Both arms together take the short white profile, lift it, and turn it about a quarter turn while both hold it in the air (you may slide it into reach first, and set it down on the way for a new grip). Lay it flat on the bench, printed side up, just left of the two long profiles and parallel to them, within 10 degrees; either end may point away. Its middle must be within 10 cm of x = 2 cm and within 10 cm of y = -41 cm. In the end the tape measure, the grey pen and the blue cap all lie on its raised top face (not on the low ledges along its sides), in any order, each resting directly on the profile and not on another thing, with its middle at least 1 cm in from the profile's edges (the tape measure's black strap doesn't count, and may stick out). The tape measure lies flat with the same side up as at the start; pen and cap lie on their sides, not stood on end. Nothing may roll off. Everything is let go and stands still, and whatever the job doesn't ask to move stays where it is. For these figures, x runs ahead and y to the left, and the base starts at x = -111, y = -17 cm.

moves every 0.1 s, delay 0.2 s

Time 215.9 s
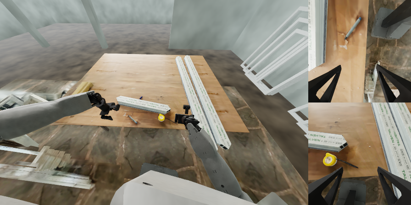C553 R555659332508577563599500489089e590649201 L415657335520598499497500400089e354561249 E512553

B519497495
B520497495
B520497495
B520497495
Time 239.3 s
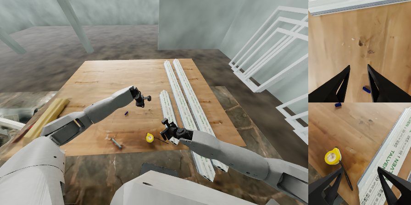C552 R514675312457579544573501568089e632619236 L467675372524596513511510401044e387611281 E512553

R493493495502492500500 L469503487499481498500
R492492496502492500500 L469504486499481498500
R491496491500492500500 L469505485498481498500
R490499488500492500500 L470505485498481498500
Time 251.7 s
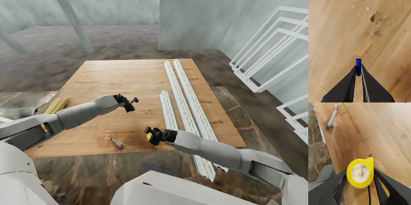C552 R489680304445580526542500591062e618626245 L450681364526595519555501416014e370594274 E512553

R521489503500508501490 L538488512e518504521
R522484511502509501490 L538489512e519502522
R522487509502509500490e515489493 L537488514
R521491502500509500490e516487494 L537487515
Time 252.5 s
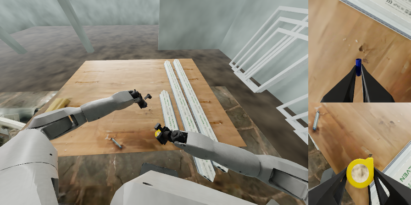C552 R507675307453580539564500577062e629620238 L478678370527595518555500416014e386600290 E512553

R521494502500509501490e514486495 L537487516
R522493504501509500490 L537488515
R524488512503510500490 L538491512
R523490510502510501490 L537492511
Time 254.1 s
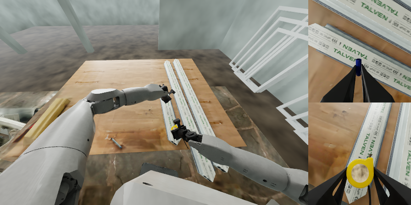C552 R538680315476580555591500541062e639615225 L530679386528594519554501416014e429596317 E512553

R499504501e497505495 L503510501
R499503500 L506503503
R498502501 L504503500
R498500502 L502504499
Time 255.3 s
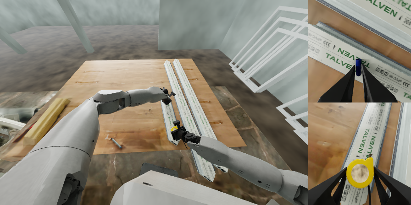C552 R538686315476579556592500540084e638617224 L531688386528594519555501416037e434598317 E512553

R499497500 L499498500
R499497499 L499498500
R499497499
R500497500
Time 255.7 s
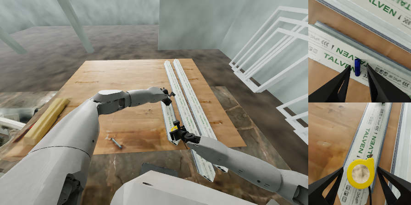C552 R538686315476579556592500540087e638617224 L532688386529594519555500416041e433597317 E512553

R501498501
R501498501
R500497500
R500498500
hold
hold
R500498500
R500498500
R500498500
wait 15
R500485500 L500485500
R500471500 L500471500
R499464500 L499465502
R502466503 L500463505
R510472503 L489472497501502500500
R517476501 L480481487500505500500
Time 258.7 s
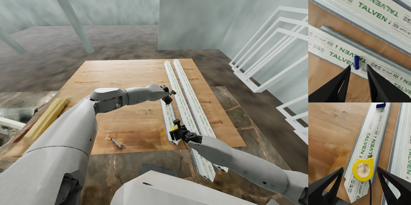C552 R537676314475579556592500540087e640615223 L532677386528594519554500416041e429594317 E512553

R527485502e516482486 L470490483500507500500
R533491503e517481483 L465497482500507501500e464483494
R535497501 L465498481500507501500
R535499499 L468495481501507500500
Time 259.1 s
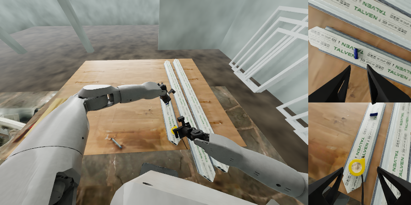C552 R545668316475579557592500540087e644609220 L523673379530594515546500411041e419588317 E512553

R535498501 L471493482501507499500
R534498503 L470495482500508500500
R535497503 L468497482500508501500e469497483
R536496505 L469497482501507500500e469502480
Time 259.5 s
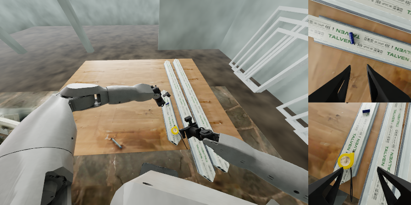C552 R557670314474580554591501541087e650602214 L511672370531594512535500406041e406584313 E512553

R537496505 L469501479500506499500
R536497505 L466505475498507500500
R523497503 L467501478499508501500
R511497503 L469496482501507500500e472501477
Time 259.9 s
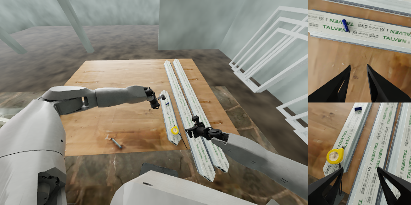C552 R571670315475580555591501540087e654596209 L498674360532594507523499403041e394582305 E512553

R501497502 L472493485502507499500e472505474
R498496502 L469500478500507499500e471504473
R498496502 L463509470498507501500
R499496502 L465506474499507501500
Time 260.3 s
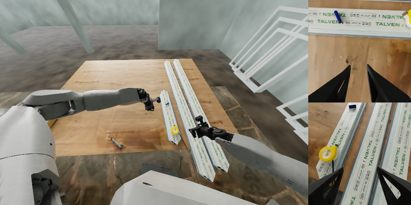C552 R573670315476580555592500540087e655594208 L490670356534594506512502401041e385581299 E512553

R499497502 L470499480500508500500
R500497501 L472495483501507500500e477500473
R499497500 L471496483501507500500e477502471
R500498500 L467501475499508500500e476500468
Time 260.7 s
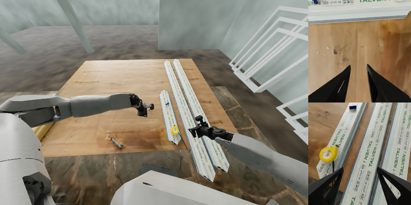C552 R573670316476580555592500540087e655594208 L477673347533594501502501400041e375580290 E512553

L462508468497508501500
L465506473499507501500
L469499481501507500500
L471497481500507499500
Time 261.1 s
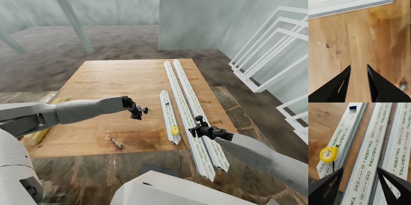C552 R573670316476580555592500540087e655594208 L464675336533594496489500401041e367578280 E512553

L469499480500507500500e483492473
L468501478500507501500e484493472
L468503473499508500500
L466505470498508501500
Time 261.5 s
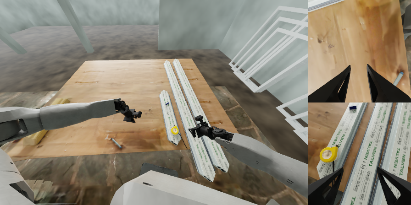C552 R573670316476580555592500540087e655594208 L453673329533594494477502403041e360574270 E512553

L467503474499507501500
R500498500 L469500480500507500500
L470499478500508500500
L469500478500508501500
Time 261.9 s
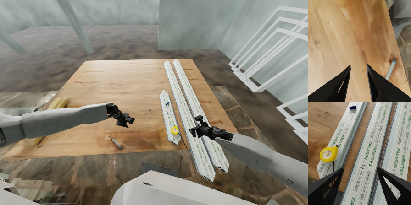C552 R573670316476580555592500540087e655594208 L442674321532594489467501406041e355570262 E512553

L469502475499507501500
L470502477499507500500
L470501477500507500500
L470501477500507500500
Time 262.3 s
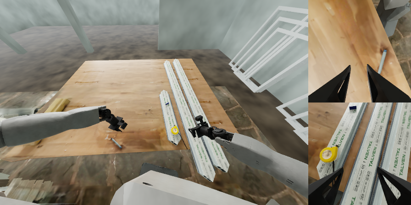C552 R573670316476580555592500540087e655594208 L431675312530594486456501410041e352565254 E512553

L470502477500507500500
L472503479500507500500
L482502486500504500500
L488506488500503500500
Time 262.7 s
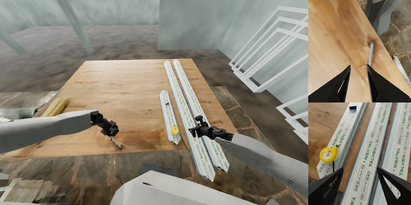C552 R573670316476580555592500540087e655594208 L419677303528594482446500416041e349560247 E512553

L490508489500503500500
L491509487499503500500
L493506491
L498506496
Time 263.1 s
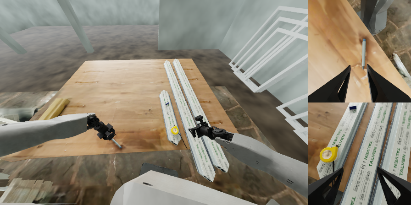C552 R573670316476580555592500540087e655594208 L415680299527594480442500419041e349558244 E512553

L501507498
L502507498
L504507498
L504506499
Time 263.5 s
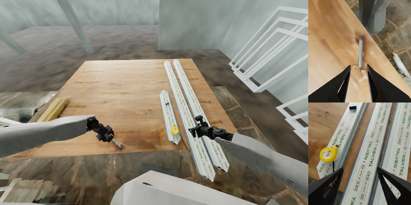C552 R573670316476580555592500540087e655594208 L415683297527594480441500419041e349559245 E512553

L503507498
L501505498
L501503499
hold
